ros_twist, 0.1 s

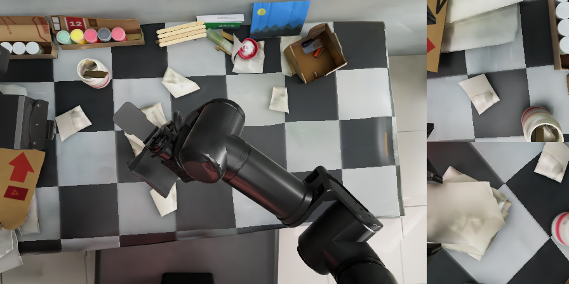R 328 44 50, 20 22 -95, 71 -71 -1, 68. L 375 301 135, 0 0 -100, -18 -98 0, 105. Camera 301 -29 872, 1 -7 -100, -10 -99 7

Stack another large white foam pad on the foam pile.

right_twist: {linear: {x: 0.010, y: 0.009, z: -0.011}, angular: {x: -0.04, y: 0.00, z: -0.08}}
right_gripper: {position: 0.058}
left_twist: {linear: {x: 0.000, y: 0.000, z: 0.000}, angular: {x: 0.00, y: 0.00, z: 0.00}}
left_gripper: {position: 0.105}
